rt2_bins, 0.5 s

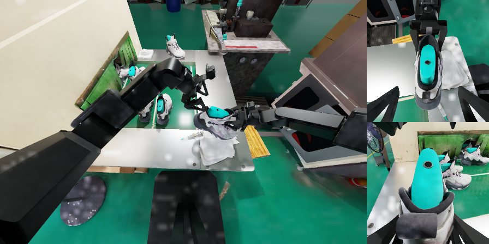R 478 -166 200, 18 96 -20, 98 -18 0, 53. L 496 -62 299, -13 -73 -67, -98 18 0, 79. Base. Camera 219 25 616, 49 0 -87, 0 -100 0

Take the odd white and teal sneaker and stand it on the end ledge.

0 128 128 128 128 128 128 195 128 128 128 128 128 128 52 127 129 118
